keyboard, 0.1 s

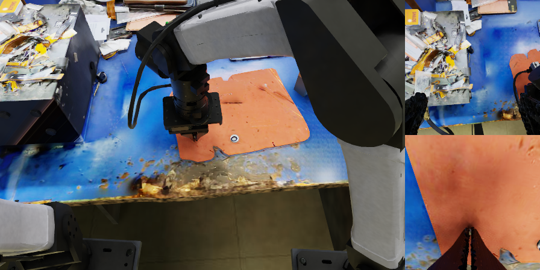R -33 530 333, 0 100 1, 100 0 9, 5. L -256 227 373, 4 87 49, 100 -1 -5, 94. Camera 545, -3 85 53, 100 3 0

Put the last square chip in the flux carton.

R> d6 r20 w2 q1 x5
